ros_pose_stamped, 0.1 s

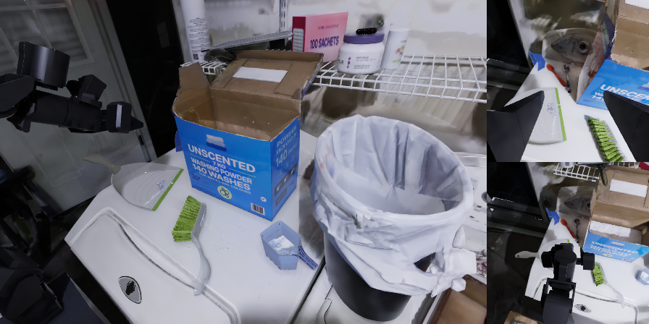R 338 45 253, 82 10 -56, 22 -96 16, 75. Camera 106 -514 487, 63 54 -57, 61 -79 -7
pose: {position: {x: 0.3382, y: 0.0448, z: 0.2532}, orientation: {x: 0.874, y: 0.136, z: 0.467, w: 0.016}}
gripper: {position: 0.0749}

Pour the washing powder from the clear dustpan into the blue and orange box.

pose: {position: {x: 0.3209, y: 0.0844, z: 0.2235}, orientation: {x: 0.809, y: 0.271, z: 0.516, w: 0.069}}
gripper: {position: 0.0709}
